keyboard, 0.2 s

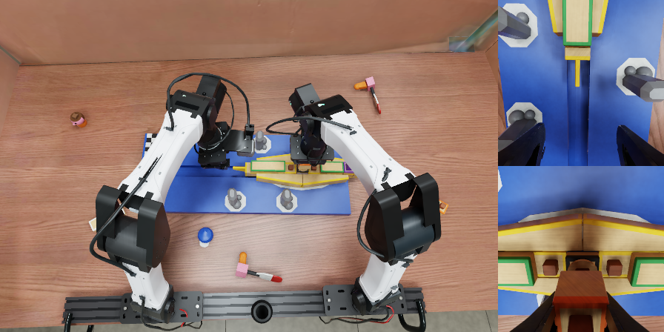R 145 797 319, 0 100 0, 100 0 -1, 31. L -65 767 317, 23 97 -1, -2 -1 -100, 57. Camera 909, 0 93 36, 100 0 0

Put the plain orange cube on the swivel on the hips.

R> d1 f5 x14
